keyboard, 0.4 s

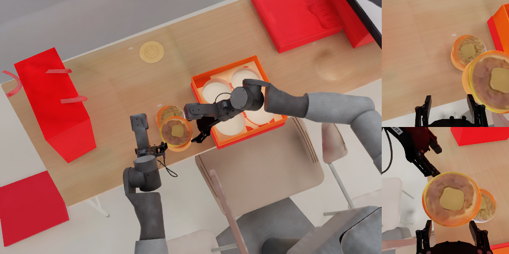R -16 1122 358, -64 76 -14, -20 1 98, 70. L -155 1120 296, -5 85 52, 98 -6 18, 68. Camera 1288, -2 95 31, 100 2 0

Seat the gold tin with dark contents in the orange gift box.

R> d66 f1 w33 i1 q6 l6 L> d71 w22 k1 j1 z2
